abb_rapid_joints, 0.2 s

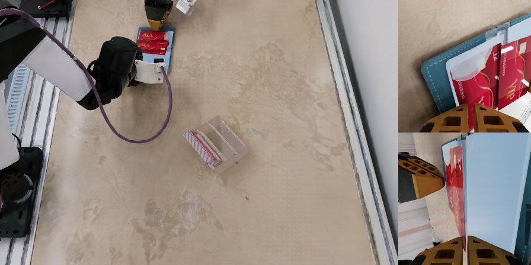R joints 46 111 36 42 -28 73, 239 52 32, 18 86 -48, -11 -47 -88, 1. L joints -8 113 64 -48 41 10, 285 155 22, -19 -63 -75, -21 -72 66, 0. Camera 382 -537 753, 2 44 -90, 100 -3 1
T_ROB_R: MoveAbsJ [45.6,110.8,35.8,42.1,-28.2,73.0], vmax, fine, tool0;
T_ROB_R: g_MoveTo 0.9;
T_ROB_L: MoveAbsJ [-7.9,113.2,63.8,-47.7,41.2,10.0], vmax, fine, tool0;
T_ROB_L: g_MoveTo 0.0;

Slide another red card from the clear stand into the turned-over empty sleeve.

T_ROB_R: MoveAbsJ [45.5,110.7,35.4,42.5,-28.5,72.3], vmax, fine, tool0;
T_ROB_R: g_MoveTo 0.0;
T_ROB_L: MoveAbsJ [-8.0,115.1,62.4,-46.2,35.0,9.7], vmax, fine, tool0;
